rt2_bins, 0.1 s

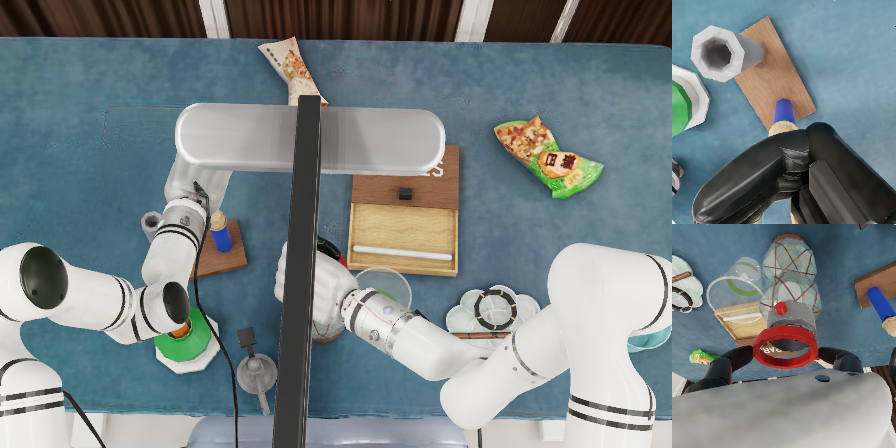R 386 -1 224, 48 -15 -87, 29 96 -1, 67, tips -1 88 132, -12 146 148, -18 70 92, -34 75 80, -51 77 69. L 511 171 158, 1 -3 -100, 97 -24 1, 41, tips -1 94 123, 16 130 147, 20 69 88, 37 74 78, 53 77 69. Camera 7 -18 1209, 42 0 -91, 0 -100 0

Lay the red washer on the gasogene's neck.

0 127 130 127 128 128 128 133 128 128 128 128 128 128 128 128 128 128 128 128 128 128 128 128 128 128 128 128 128 139 128 128 128 128 128 128 128 128 128 128 128 128 128 128 128
